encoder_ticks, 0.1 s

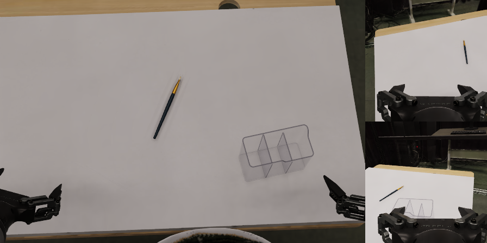R joints -113 65 64 134 33 -28 -27, 330 -278 197, 79 36 -50, 35 -93 -12, 103. L joints 114 -36 -55 -141 -60 40 -15, 343 261 170, 67 -20 -72, -30 -95 -2, 103. Camera 31 18 1161, 38 -2 -93, -5 -100 0
758,2787,2771,3575,2426,1727,1735,103,3351,1639,1421,441,1365,2499,1874,103

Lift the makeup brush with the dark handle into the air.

783,2767,2731,3561,2457,1748,1750,103,3169,1766,1588,450,1178,2524,1688,103
